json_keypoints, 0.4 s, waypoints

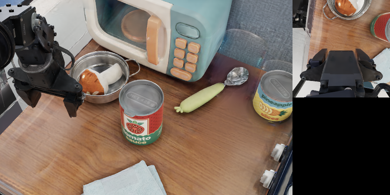R 298 160 94, 11 3 -99, 26 -97 0, 56. Camera 94 -116 520, 52 32 -79, 52 -85 0
{"arm": {"points": [285.0, 156.2, 213.4, 288.7, 197.0, 94.3, 308.3, 123.6, 94.0]}}

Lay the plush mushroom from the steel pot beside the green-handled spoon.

{"arm": {"points": [323.0, 160.4, 211.9, 329.8, 191.7, 92.7, 337.6, 134.2, 92.2]}}
